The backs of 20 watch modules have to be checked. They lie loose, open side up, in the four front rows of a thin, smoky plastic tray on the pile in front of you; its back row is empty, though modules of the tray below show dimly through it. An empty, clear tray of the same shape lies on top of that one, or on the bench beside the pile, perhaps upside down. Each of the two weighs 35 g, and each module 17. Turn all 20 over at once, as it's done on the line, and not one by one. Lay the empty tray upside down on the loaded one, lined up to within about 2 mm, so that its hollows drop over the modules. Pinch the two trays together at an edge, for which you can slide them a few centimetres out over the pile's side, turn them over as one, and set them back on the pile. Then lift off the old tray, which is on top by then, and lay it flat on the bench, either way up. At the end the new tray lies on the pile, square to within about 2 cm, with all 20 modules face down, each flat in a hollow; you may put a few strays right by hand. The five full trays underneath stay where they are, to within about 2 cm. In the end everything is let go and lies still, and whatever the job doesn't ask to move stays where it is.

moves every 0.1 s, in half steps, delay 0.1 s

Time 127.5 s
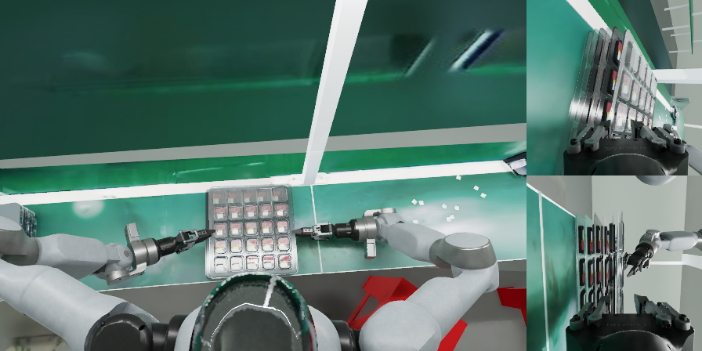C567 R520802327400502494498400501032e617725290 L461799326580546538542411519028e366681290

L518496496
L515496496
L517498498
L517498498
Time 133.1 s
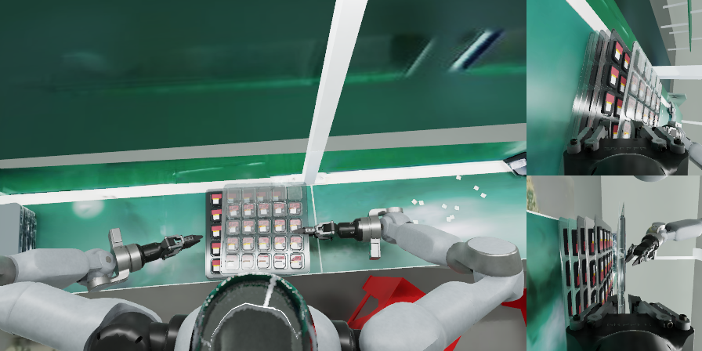C567 R521793327400508498492400502015e626714283 L451793319581545537541411519028e361675276

R492426497499510492490 L476490495
R497408498499512492490 L478490493
R491404496500510490490 L484492495
R490406493498510489490 L488492496
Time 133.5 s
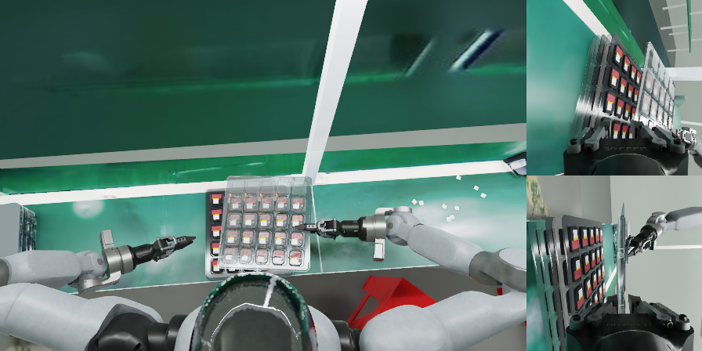C567 R521782326402519506481402506015e634703273 L448791318581546537541411519028e361671275

R492402494500510490490 L491492498
R492432494502506497490 L494496498
R492434494501506496490 L494496498
R494430495498510489490 L494494498
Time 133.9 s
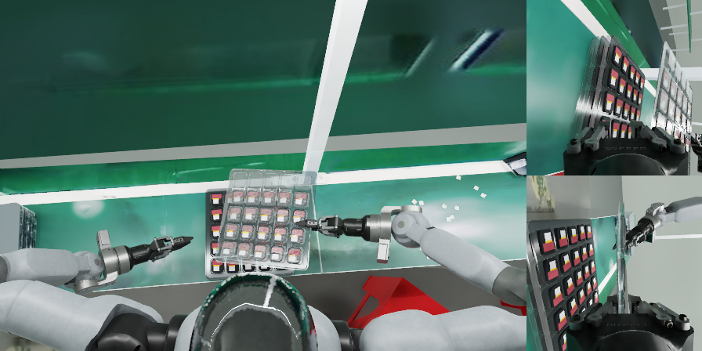C567 R521770325405528512473404509015e639694261 L446789318581546537541411519028e362669277

R494406495501512488490 L493492500
R489432494502506497490 L494496501
R490436493501506496490 L494496498
R496430495496510489490 L491494498
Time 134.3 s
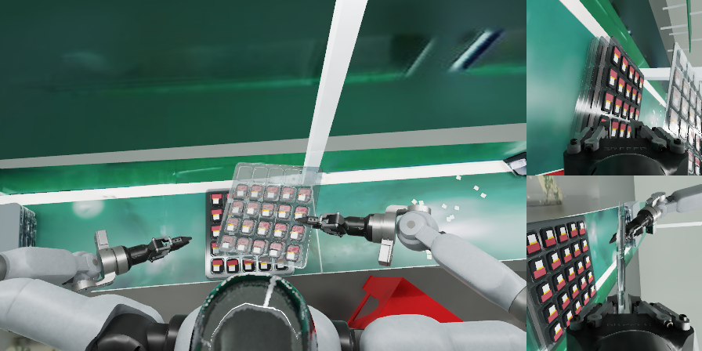C567 R521759325409536518466407513015e640688250 L446788317581545537541411519028e363667278

R494406495496512489490 L491492498
R489436494499506494490 L493494500
R491438496495510496490 L494494498
R496432495486516492490 L494494498
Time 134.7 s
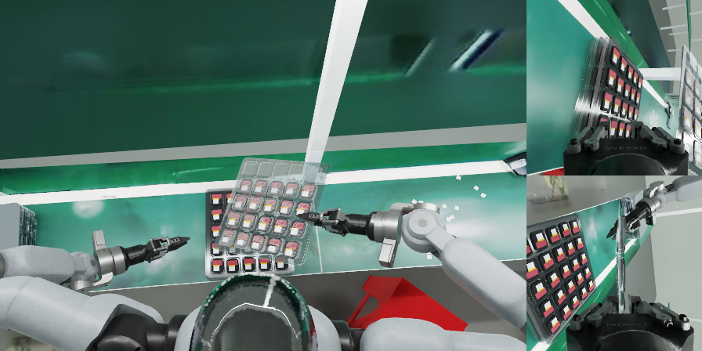C567 R521748324413544524461411522015e640685240 L444787317581546537541411519028e363665280

R494432498494512495490 L496496499
R491452496489512502490 L496496499
R497464498476518505490 L494496501
R496472499463524510490 L496498502
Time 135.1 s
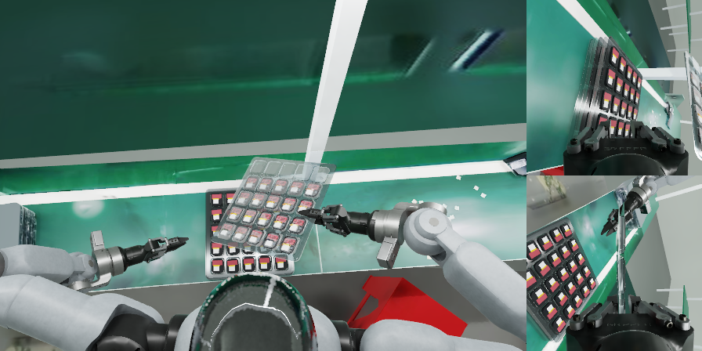C567 R521738323417549527463416539015e640684235 L444786316581546537541411519028e364664280

R496484502452528517490
R497494500442532521490
R499494502435536524490
R498494503432538524490
